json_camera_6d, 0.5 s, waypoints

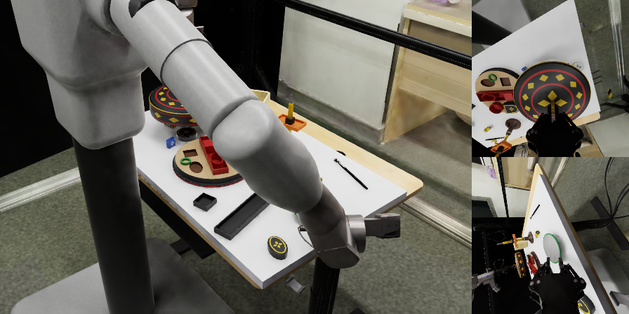R 189 135 1125, 3 -1 100, -2 100 1, 21. L -148 -214 1480, 0 83 55, -26 -53 81, 8. Camera 783, 0 -83 -55
{"right": {"position": [0.189, 0.135, 1.125], "rotation": [0.999, 0.024, -0.029, -0.024, 1.000, 0.014], "gripper": 0.021}, "left": {"position": [-0.148, -0.214, 1.480], "rotation": [-0.966, 0.139, -0.218, -0.258, -0.534, 0.805], "gripper": 0.008}}

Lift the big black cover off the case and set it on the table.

{"right": {"position": [0.189, 0.135, 1.125], "rotation": [0.999, 0.025, -0.029, -0.024, 1.000, 0.014], "gripper": 0.022}, "left": {"position": [-0.150, -0.276, 1.581], "rotation": [-0.962, 0.150, -0.230, -0.275, -0.532, 0.801], "gripper": 0.000}}
